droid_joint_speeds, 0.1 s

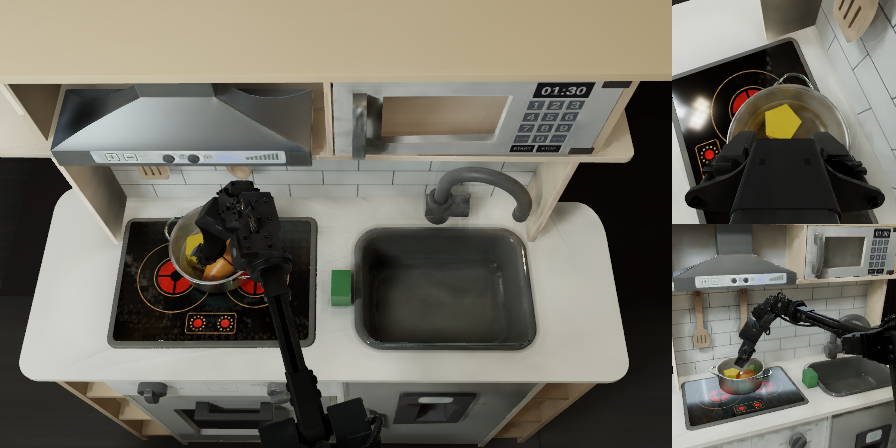R joints 13 19 -19 24 71 -57, 403 156 84, 23 47 -86, 91 -41 2, 46. Camera 0 2 869, 46 -1 -89, -6 -100 -2

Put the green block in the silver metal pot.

[-0.13, -0.34, 0.36, -0.20, -0.09, 0.56, 0.00]
